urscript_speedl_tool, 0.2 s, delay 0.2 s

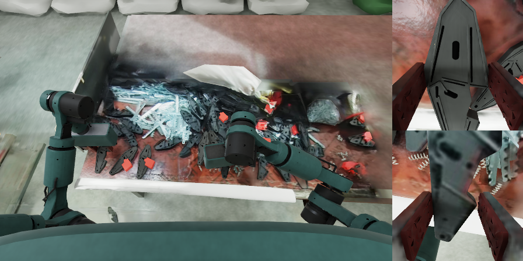R 101 608 210, 1 100 -1, 99 -1 15, 33. L -339 624 284, 0 100 1, 100 0 1, 45. Base. Head 0 60. Camera 684, 0 87 50, 100 0 0

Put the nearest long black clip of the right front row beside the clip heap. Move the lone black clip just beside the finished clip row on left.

speedl(in_tool([0.038, -0.249, 0.003, 0.01, 0.00, 0.16]), a=5) # right
rq_move(212) # right
speedl(in_tool([-0.004, 0.006, 0.097, 0.00, -0.02, 0.03]), a=5) # left
rq_move(175) # left
set_base([0.000, 0.000, 0.00])
set_head([0.00, 0.00])
